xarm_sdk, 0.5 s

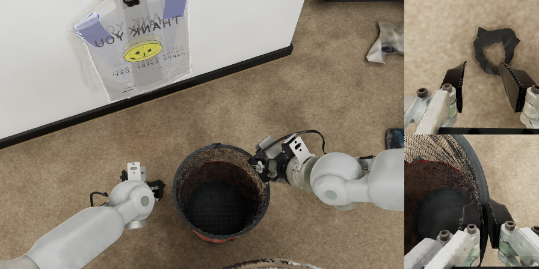R 384 -205 242, 50 29 -81, 38 -92 -10, 7. L 440 81 51, 30 -6 -95, -20 -98 0, 38. Camera 105 15 1215, 37 -12 -92, -30 -95 0
right.set_servo_cartesian([384.4, -205.5, 242.4, -173.2, -35.0, 18.4])
right.set_gripper_position(60)
left.set_servo_cartesian([440.0, 80.7, 50.8, 179.8, -17.6, -11.3])
left.set_gripper_position(326)

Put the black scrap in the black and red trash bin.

right.set_servo_cartesian([384.6, -205.5, 242.4, -173.3, -35.1, 18.4])
right.set_gripper_position(3)
left.set_servo_cartesian([451.6, 78.7, 20.0, 179.8, -17.6, -11.2])
